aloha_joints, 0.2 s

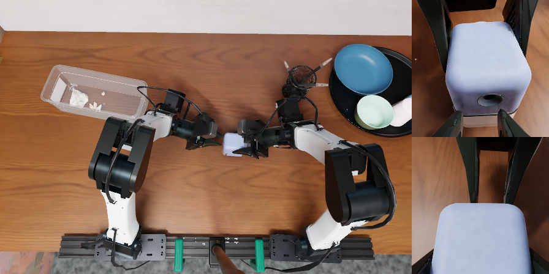R joints 11 106 51 -19 -54 -69, 305 -59 59, 3 83 -56, 100 -5 -2, 57. L joints -17 121 62 -17 66 72, 316 0 53, -14 -90 -41, -99 15 1, 24. Camera 32 43 895, 33 0 -94, 1 -100 1
[-0.289, 2.106, 1.089, -0.297, 1.148, 1.248, 0.26, 0.189, 1.847, 0.897, -0.338, -0.943, -1.203, 0.60]

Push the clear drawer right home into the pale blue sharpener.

[-0.273, 2.127, 1.076, -0.292, 1.030, 1.253, 0.25, 0.184, 1.845, 0.899, -0.339, -0.943, -1.202, 0.17]
